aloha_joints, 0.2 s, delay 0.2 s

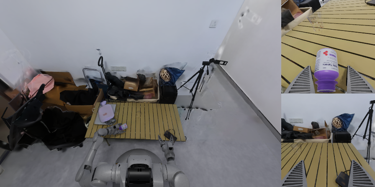R joints -127 4 8 -164 4 -16 6, 347 -259 216, 94 0 -33, 0 -100 0, 119. L joints 62 42 -3 -112 3 25 -55, 513 203 41, 49 -54 -68, -85 -47 -24, 93. Camera -103 10 1340, 67 -2 -74, 0 -100 2
[1.074, 0.727, -0.047, -1.958, 0.056, 0.437, -0.966, 0.78, -2.217, 0.065, 0.133, -2.861, 0.077, -0.276, 0.111, 0.99]

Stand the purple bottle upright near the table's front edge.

[1.048, 0.717, -0.017, -1.920, 0.073, 0.412, -0.949, 0.70, -2.217, 0.065, 0.133, -2.861, 0.077, -0.276, 0.111, 0.99]
